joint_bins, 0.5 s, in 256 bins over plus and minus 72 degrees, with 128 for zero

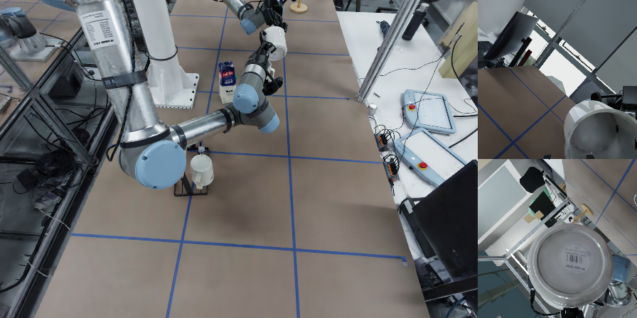R joints 47 -72 90 30 113 165, 455 -193 392, 18 98 0, -67 12 -73, 10. L joints -41 -136 -77 -179 -116 -63, 513 -59 357, 15 -94 -29, -72 -30 62, 37. Camera 413 -1071 916, -3 57 -82, 100 6 0

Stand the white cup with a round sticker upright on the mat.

128 128 128 128 128 128 1 130 123 134 127 130 129 96
